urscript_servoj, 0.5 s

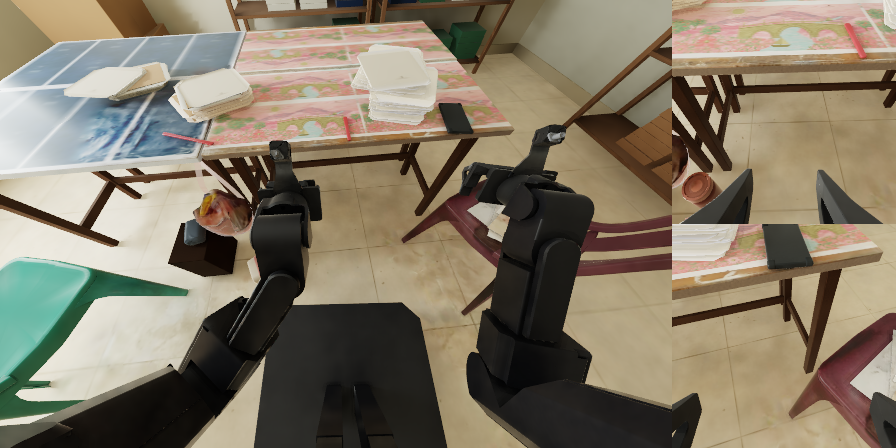R joints 0 10 -12 -126 -8 -6 66, 508 -321 86, 86 -19 -47, -21 -98 0, 99. L joints 5 -7 -38 128 -23 35 -75, 481 103 98, 90 3 -44, 3 -100 -1, 37. Torso joints 160. Base. Camera 218 24 405, 48 0 -88, -2 -100 -1
servoj([0.0001, 0.1786, -0.2102, -2.2018, -0.1366, -0.1053, 1.1528]) # right
rq_move(2) # right
servoj([0.0925, -0.1148, -0.6711, 2.2383, -0.3941, 0.6084, -1.3101]) # left
rq_move(160) # left
set_torso([0.160])
set_base([0.000, 0.000, 0.0000])

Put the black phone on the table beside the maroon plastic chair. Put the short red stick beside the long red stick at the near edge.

rq_move(161) # left
set_base([0.025, -0.005, -0.0072])
